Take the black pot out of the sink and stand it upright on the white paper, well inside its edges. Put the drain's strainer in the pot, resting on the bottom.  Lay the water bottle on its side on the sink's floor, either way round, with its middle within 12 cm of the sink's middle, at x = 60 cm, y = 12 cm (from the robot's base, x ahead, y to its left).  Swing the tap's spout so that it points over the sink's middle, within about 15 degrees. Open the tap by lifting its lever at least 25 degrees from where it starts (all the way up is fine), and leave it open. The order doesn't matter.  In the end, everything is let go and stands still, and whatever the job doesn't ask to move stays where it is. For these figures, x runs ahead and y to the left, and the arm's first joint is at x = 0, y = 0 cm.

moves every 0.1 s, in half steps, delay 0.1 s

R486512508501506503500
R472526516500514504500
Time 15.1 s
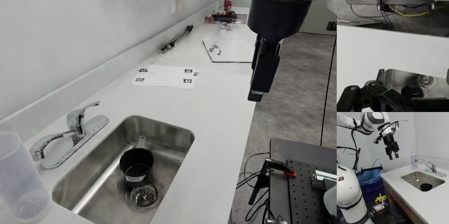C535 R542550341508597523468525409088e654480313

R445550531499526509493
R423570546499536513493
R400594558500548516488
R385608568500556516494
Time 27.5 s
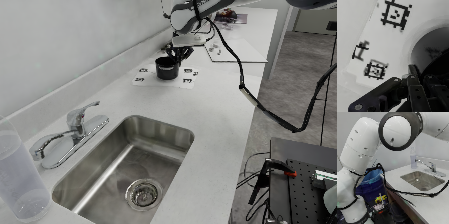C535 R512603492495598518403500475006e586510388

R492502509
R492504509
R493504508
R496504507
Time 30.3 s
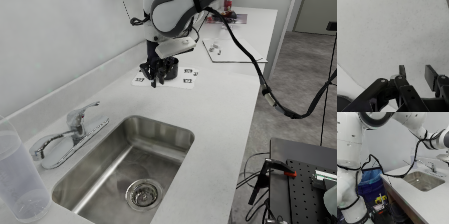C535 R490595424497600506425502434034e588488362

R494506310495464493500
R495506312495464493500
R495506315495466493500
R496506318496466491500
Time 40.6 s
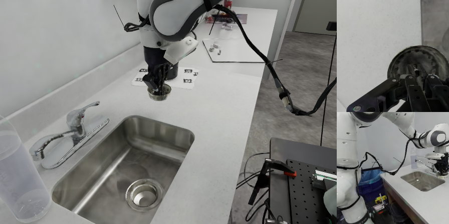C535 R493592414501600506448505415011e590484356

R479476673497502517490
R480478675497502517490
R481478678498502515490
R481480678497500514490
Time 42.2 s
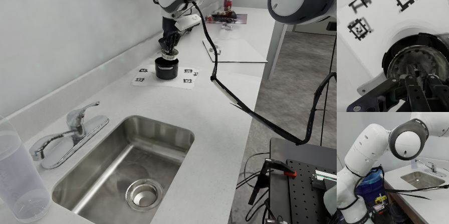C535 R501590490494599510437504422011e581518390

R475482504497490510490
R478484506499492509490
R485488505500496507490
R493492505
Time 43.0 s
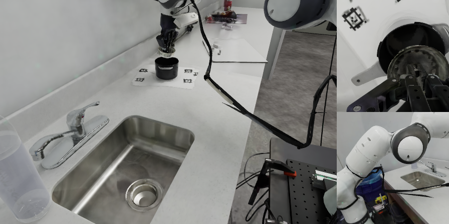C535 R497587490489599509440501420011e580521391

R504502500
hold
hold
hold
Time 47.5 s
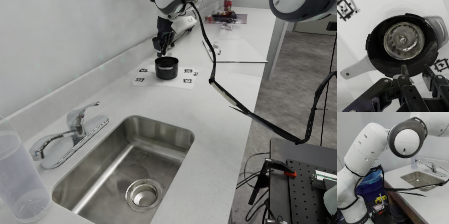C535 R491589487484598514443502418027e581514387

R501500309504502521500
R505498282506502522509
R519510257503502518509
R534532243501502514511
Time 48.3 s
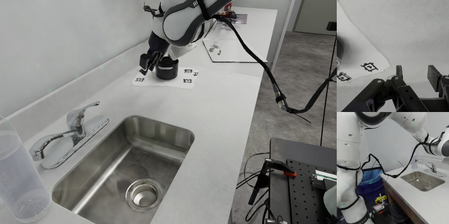C535 R479588438461589524447499415044e591486362

R516490295510504522505
R512490318511504520508
R519492359504504516505
R516492387503506515500
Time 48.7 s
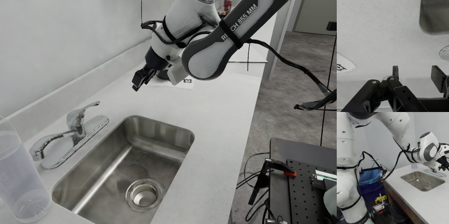C535 R475588411451582530449501414053e593480350

R515494405501506514500
R507494407501506514500
R503496407499506513500
R501494427497506512505
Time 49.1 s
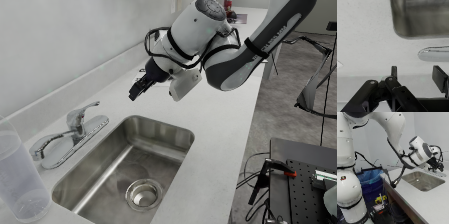C535 R475588397446578532450501414055e593479344

R491490423499506513505
R485488429501506514500
R471490398505506519500
R456490371508506523500
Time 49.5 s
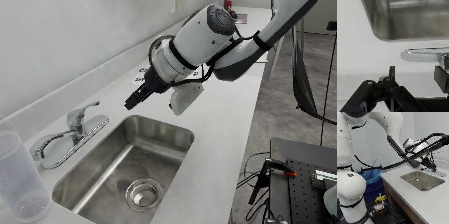C535 R473588383441574533451500413060e592479339

R443486345511504529509
R436484330512504532509
R437484328512502532511
R440484332510502531500
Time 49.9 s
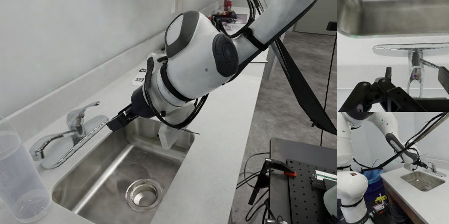C535 R463587359432562539451501413070e591479333

R446492337511500529508
R445498342510500527505
R443504343510500527508
R437504344510500527505
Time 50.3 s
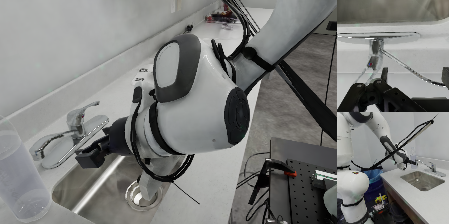C535 R454585333423549541453501412080e588481325

R442508360509502524507
R447510375507502520500
R459512407504504516500
R469512434502504513500
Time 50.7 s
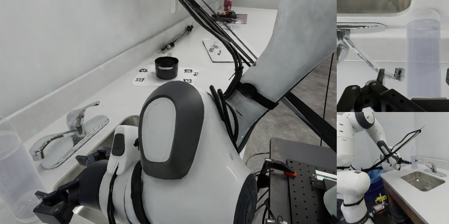C535 R446584314418538542455502410087e583484318

R482510467498506508500
R493508489495506504500
R500506500495506501500
R504504505495506501500
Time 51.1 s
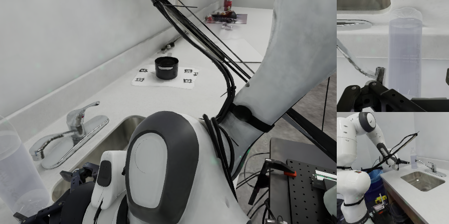C535 R443585307416534542456502410087e579487314

R507506504495506501500
R509506505495506501500
R507506504496506500500
R508506502
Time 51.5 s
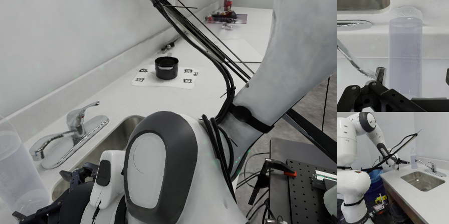C535 R443585308417534543454501411087e579487314

R506504501
R503502502
R503502502
hold
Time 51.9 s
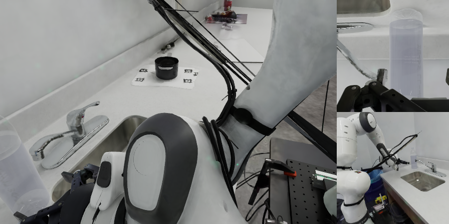C535 R443586308417535544453500412087e578488314

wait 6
R484504507
R468510516
R448518526
R428524530
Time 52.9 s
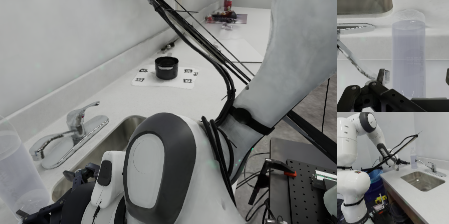C535 R442586309418535545452500412087e577488315

R415530527
R409534526500494500500
R408534523502492501500
R409532522502492501500
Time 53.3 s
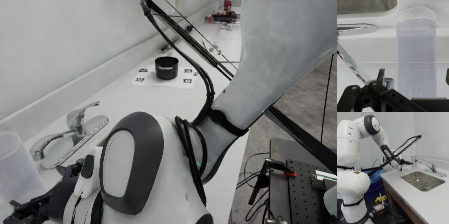C535 R433590316419535547450500413087e571493315

R418528518500492500500
R428524514500492500500
R446514506503492499500
R462508499503492499500
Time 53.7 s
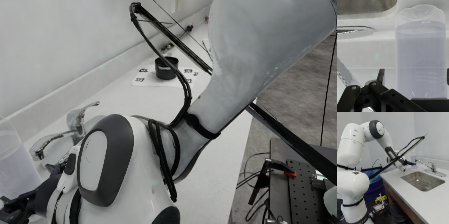C535 R426593320419535546450499413087e566498316

R472504496503492499500
R477500492503490499500
R479500493503490499500
R481500494503492499500
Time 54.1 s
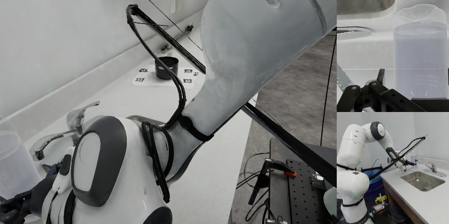C535 R424594320418534546450499413087e564500316

R483500497503494499500
R489502498
R493502496
hold
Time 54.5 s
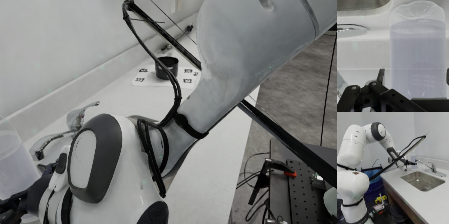C535 R422594320417534544453499412087e563501316

hold
hold
R503498499
R503498499
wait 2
R503498502
R503498502
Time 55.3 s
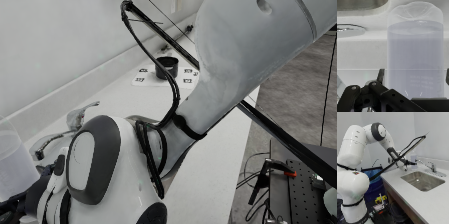C535 R422594319417534544454500411087e563501316

R503498502
R503498502500500500460
R503498502500500500460
R503498502500500500460
R503498499500500500460
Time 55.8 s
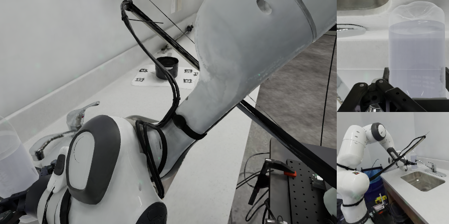C535 R422594319417534544453500411070e563501316

R504500500500500500460
R504500500500500500460
R504500500500500500460
R504500500500500500460
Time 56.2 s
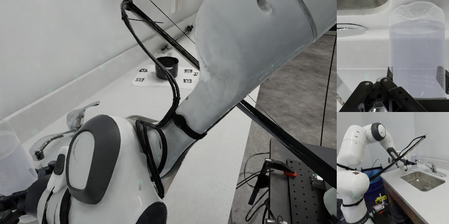C535 R422594319417534544454500411065e563501316

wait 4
R511494488
R520486477
R543474465
R562460457
R579448458494506499490
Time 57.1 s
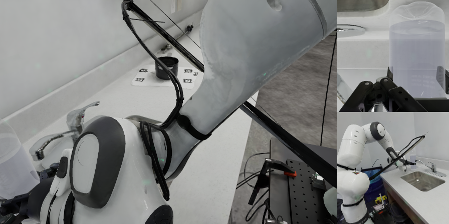C535 R424594316417535543455501411065e565499315

R590438464489510498490
R583436488480518498490
R573436510475524495490
R564436530469532494490
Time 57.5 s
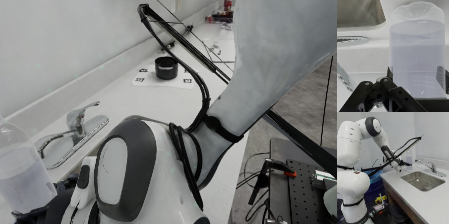C535 R437594310420541543452496413065e571493315

R559440538463534492490
R554446538458536490490
R552450539456534489490
R545454538454534488490
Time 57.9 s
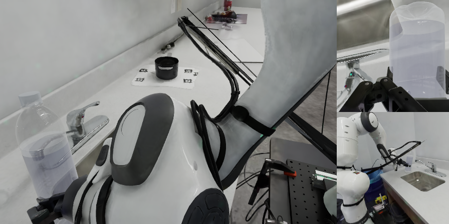C535 R448593315433557547434483427065e578487319

R540456535453534489490
R534462533453534489490
R529464533455532490490
R523470532455532490490
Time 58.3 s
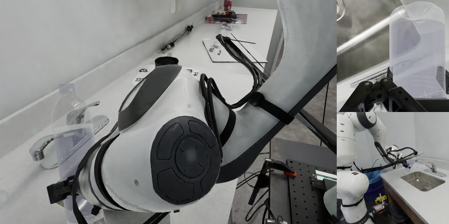C535 R456594321447573543420475445065e583483323

R519472532452532491490
R517474531452532491490
R513474530452532491490
R513474530454532492490
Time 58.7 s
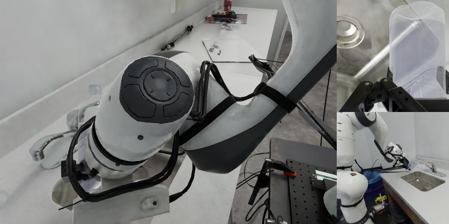C535 R462597325460585534411472465065e584482326

R511474529453532494490
R509474528453532494490
R509474528451532493490
R509474528451532493490
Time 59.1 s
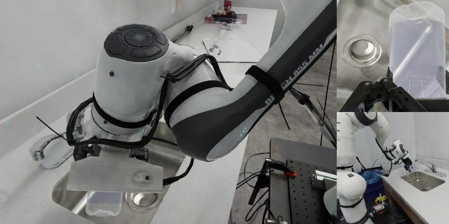C535 R467601330473595518404475491065e585481330

R509474528451532493490
R511474529454534492490
R512474528452534491490
R510476527452534491490
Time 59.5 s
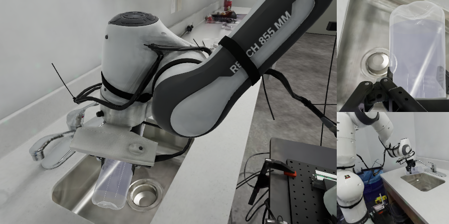C535 R472603336482598499403482514065e586481334

R508476526452534491490
R502476524454532492490
R497476521456530493490
R488474514463524497490
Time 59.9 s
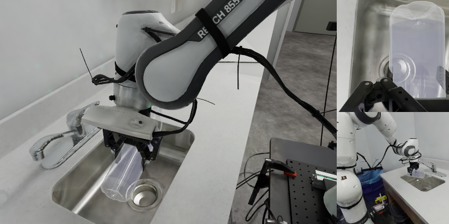C535 R477605340488598483405493531065e586481337

R479472509469520498490
R469470498478512501490
R463466492484508504490
R458464490489504507490
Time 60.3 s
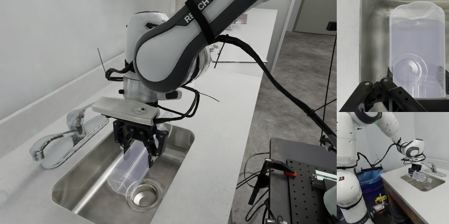C535 R481607343490596472408501540065e586482340

R457462491491504508490
R457462494492502507490
R458462497492504507490
R462466499493502505490
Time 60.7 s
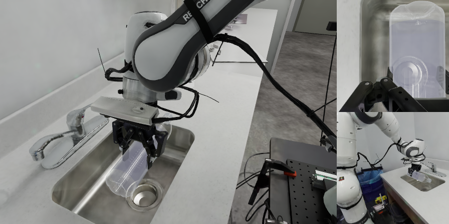C535 R480606342489595471409501540065e586482340

R471476502495502504490
R483488502
R494500499
R501506498
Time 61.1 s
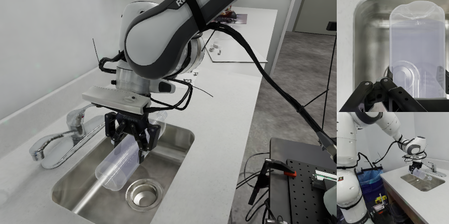C535 R475601342486594469409500541065e586482341

R504506498
hold
hold
hold
